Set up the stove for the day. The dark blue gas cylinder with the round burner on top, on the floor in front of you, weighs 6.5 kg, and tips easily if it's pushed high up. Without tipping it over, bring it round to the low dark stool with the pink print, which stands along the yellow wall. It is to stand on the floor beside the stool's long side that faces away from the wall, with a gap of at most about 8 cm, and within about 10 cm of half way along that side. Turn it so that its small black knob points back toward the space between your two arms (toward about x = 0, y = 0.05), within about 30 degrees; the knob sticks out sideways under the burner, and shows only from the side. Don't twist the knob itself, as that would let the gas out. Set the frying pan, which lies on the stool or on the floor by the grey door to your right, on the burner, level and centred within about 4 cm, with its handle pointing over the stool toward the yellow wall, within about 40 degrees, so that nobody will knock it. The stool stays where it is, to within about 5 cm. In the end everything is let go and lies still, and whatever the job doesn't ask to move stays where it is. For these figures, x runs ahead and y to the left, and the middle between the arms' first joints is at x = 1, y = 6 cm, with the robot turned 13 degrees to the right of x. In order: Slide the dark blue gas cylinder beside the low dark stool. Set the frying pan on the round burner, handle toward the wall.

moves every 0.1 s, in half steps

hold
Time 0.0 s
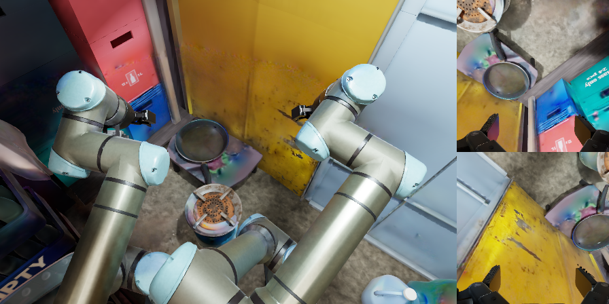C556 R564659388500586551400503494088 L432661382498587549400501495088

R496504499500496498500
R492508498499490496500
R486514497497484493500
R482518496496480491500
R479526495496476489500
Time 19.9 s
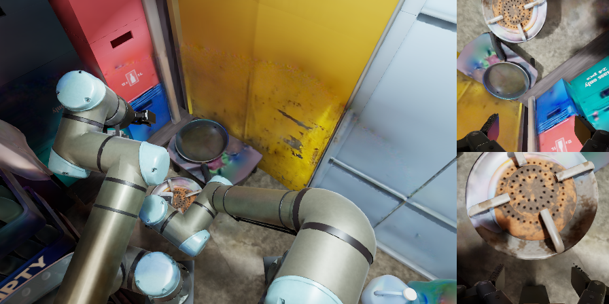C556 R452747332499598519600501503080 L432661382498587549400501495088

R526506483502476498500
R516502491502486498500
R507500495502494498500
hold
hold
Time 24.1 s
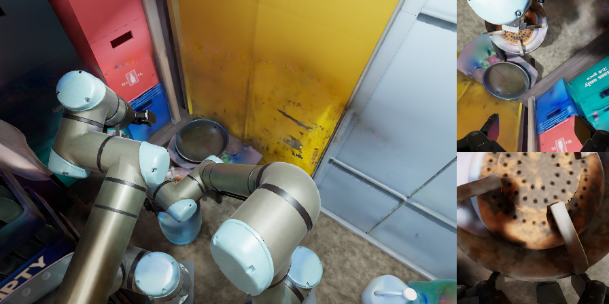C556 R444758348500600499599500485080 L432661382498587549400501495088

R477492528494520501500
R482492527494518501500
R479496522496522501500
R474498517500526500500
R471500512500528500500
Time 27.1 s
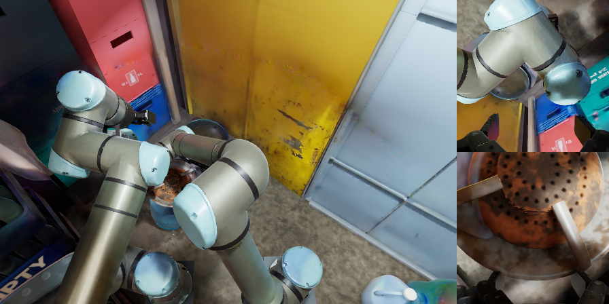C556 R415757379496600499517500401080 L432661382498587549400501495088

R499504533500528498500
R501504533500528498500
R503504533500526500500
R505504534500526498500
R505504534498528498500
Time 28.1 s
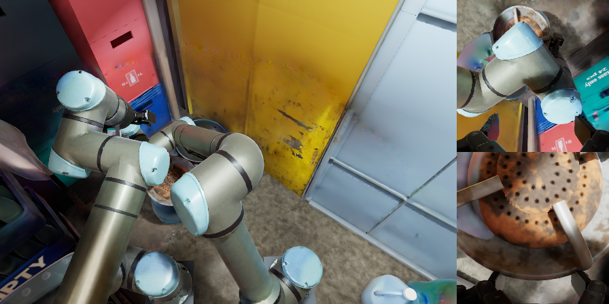C556 R415757393496600500475499403080 L432661382498587549400501495088

R491512531498520491500
R492512525498518491500
R492514525497516493500
R490514525495514493500
R488516526496514491500
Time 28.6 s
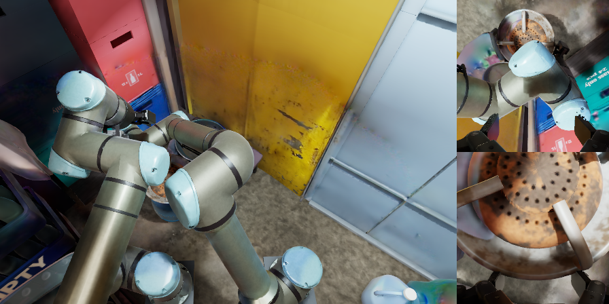C556 R412759399502600498463499407080 L432661382498587549400501495088

R488516526496514491500
R491514521498512491500
R492516519497508493500
R490516518496506491500
R487520522494508490500
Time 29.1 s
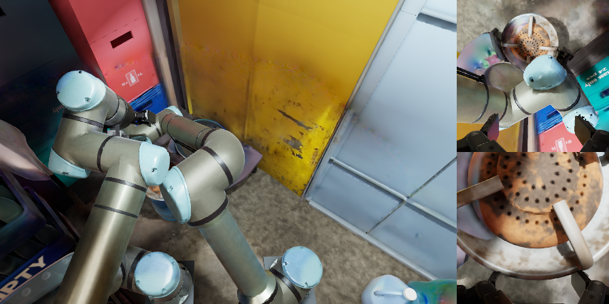C556 R409762405507600496456500410080 L432661382498587549400501495088

R487520522494508490500
R487520522496508491500
R490516516495506493500
R492514510497504493500
R489514506495502493500
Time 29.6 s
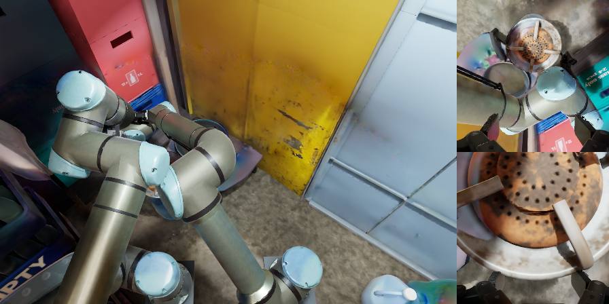C556 R406765409512599492451499413080 L432661382498587549400501495088

R486512509
R481506512
R477500511
R472500514
R472500514
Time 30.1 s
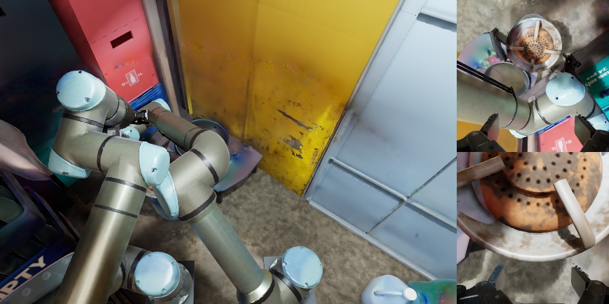C556 R401765412514599491451499413080 L432661382498587549400501495088

R479502510
R487456505
R491410504
R493372505
R495366503
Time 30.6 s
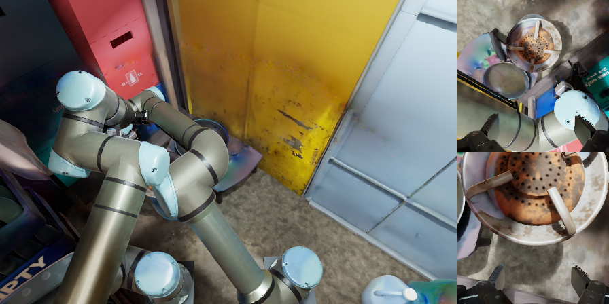C556 R399750413514599491451499413080 L432661382498587549400501495088

R498414500
R498462500
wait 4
R503498503500498502500
R518498510499492504500
R543500520498486508500
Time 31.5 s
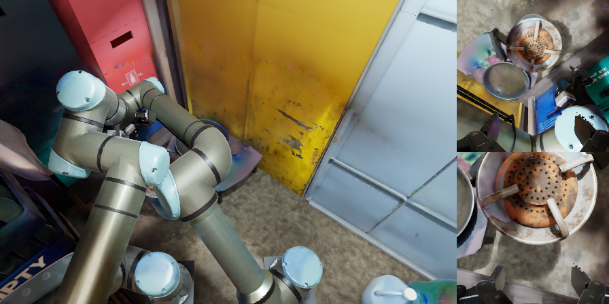C556 R401742414513599491454498411080 L432661382498587549400501495088

R568500527498480510500
R590500530497474514500
R608504528497468516500
R622506521498464518500
R631508511500462518500
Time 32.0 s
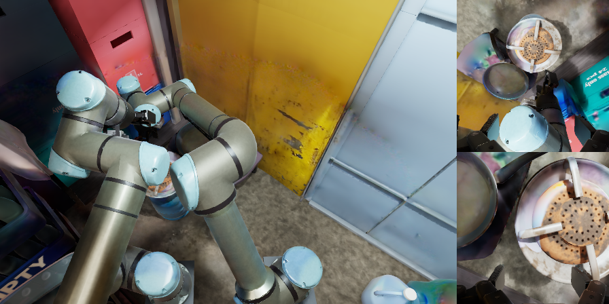C556 R423743420503600491476492403080 L432661382498587549400501495088

R636510497504460519500
R636514485504460517500
R631516474507462516500
R620516467507466514500
R605516462507470514500
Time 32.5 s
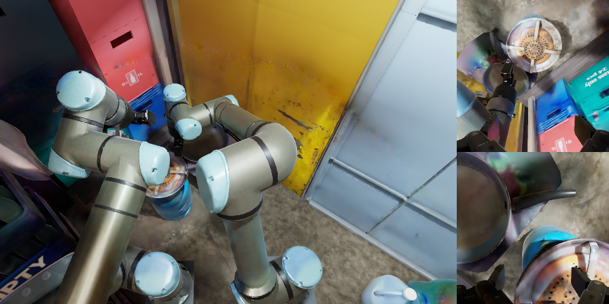C556 R452746415492600495506496400080 L432661382498587549400501495088

R586514464508474510500
R565512467507480508500
R540508478505486505500
R517504489502494502500
R504502499
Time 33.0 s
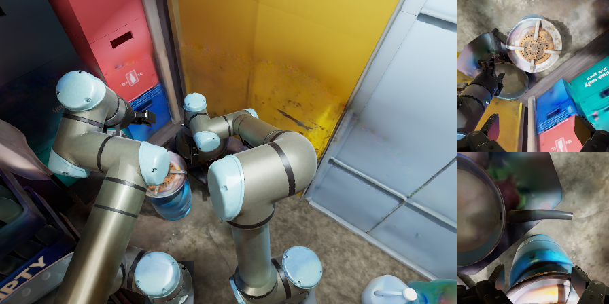C556 R463748410488599498519500402080 L432661382498587549400501495088

hold
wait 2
R502504502
R501512506504494501500
R501520515508488502500
R502532521512480503500
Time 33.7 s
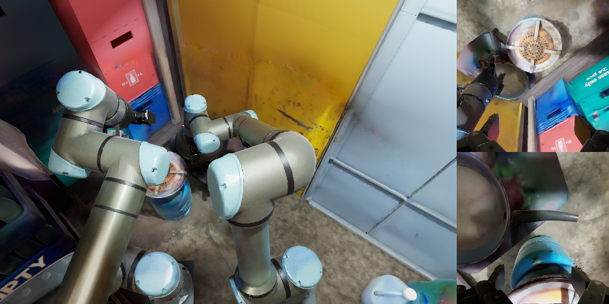C556 R463750411487599500523503403080 L432661382498587549400501495088

R503542525514474501500
R504550528518468500500
R505554532523462499500
R507558534527458500500
R509560533529454498500
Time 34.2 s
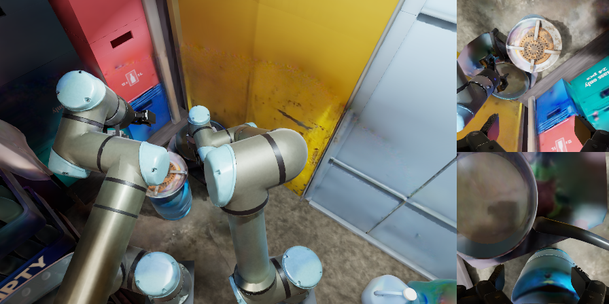C556 R464761419485598514549519415080 L432661382498587549400501495088

R512560529530452496500
R514558528532450493500
R515556524535450491500
R518552518536448487500
R522548513536448485500
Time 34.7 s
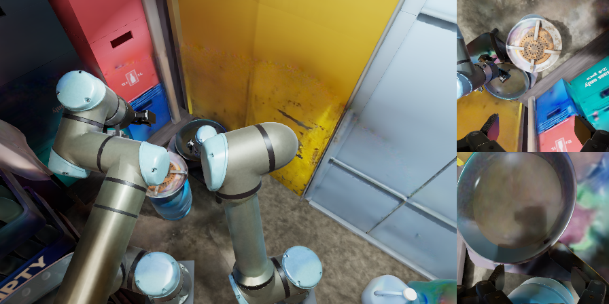C556 R467774425482593533579534449080 L432661382498587549400501495088

R525540510537450482500
R526534504537452480500
R525528497538454478500
R526522493536456477500
R527516490534458477500
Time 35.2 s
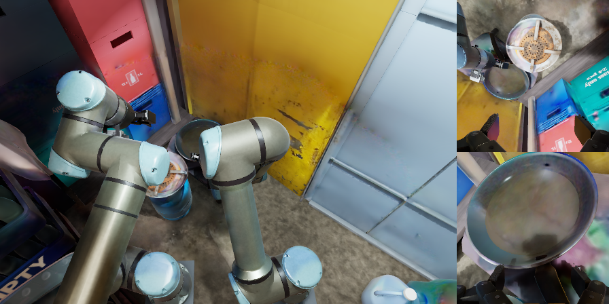C556 R473780425480583552596528492080 L432661382498587549400501495088

R527508488532462476500
R526504483530466476500
R524500483528470477500
R522498484523474479500
R518496485520480482500
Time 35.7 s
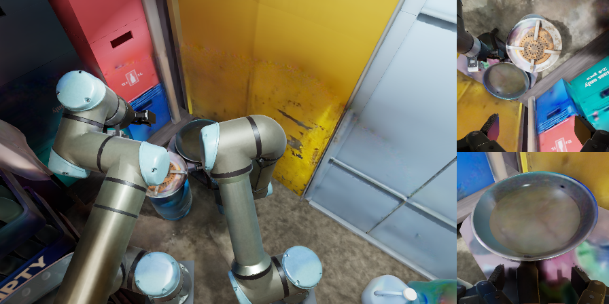C556 R478780422479573565597509521080 L432661382498587549400501495088

R515496487518484484500
R511498488513488489500
R506498491508492493500
R503500495
hold
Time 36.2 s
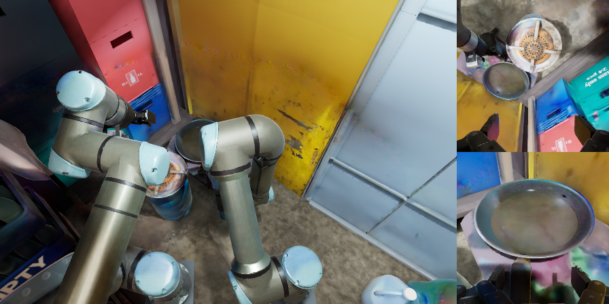C556 R480779421479569569596500528080 L432661382498587549400501495088

hold
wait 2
R492506498498500500495
R486512497498500498495
R478520497498500498483
R478524497500500500487
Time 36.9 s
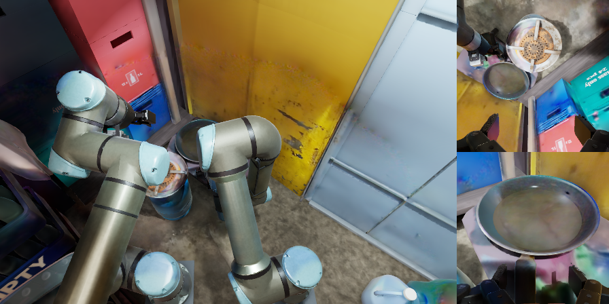C556 R478782420480570569596499529069 L432661382498587549400501495088

R478524499500500500488
R480520500
R486512499
R491514502
R495516505
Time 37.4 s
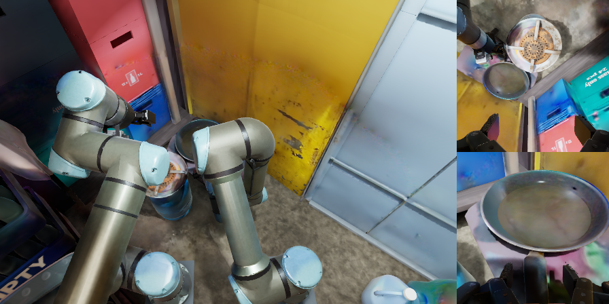C556 R474786420480570569596499529062 L432661382498587549400501495088

R492520507
R493516505
R495510503
R497508505
R499510506
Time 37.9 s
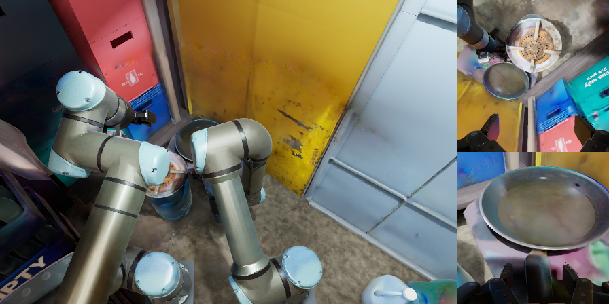C556 R473789421480570569596499529062 L432661382498587549400501495088

R499512506
R499512506
R499510506
R499510506
R499508504
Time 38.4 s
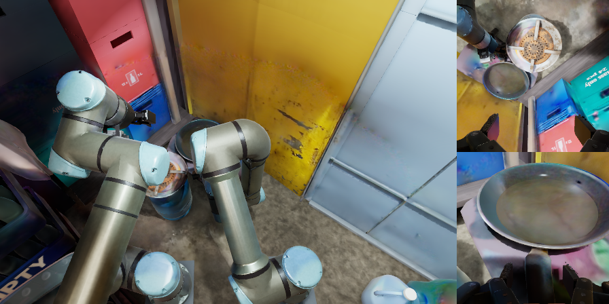C556 R473792422480570569596499529062 L432661382498587549400501495088

R499506504
R499506504
R499506504
R499506504
R499504504
